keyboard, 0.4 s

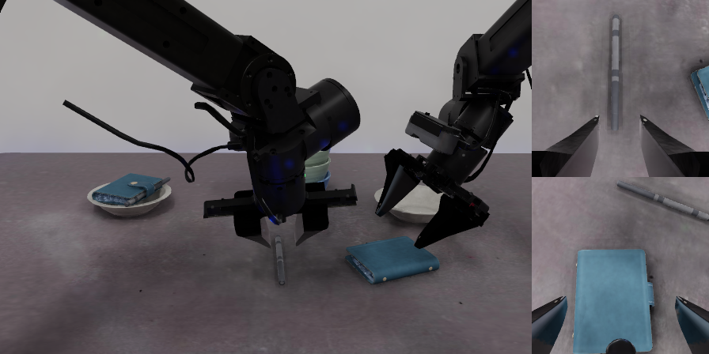R 181 296 688, -60 78 -14, -36 -11 93, 88. L 21 290 627, 6 84 54, 100 -8 2, 31. Camera 353, 0 32 95, 100 0 0

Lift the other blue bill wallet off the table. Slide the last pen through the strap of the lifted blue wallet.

R> a1 f2 w1 L> f3 w1 x7
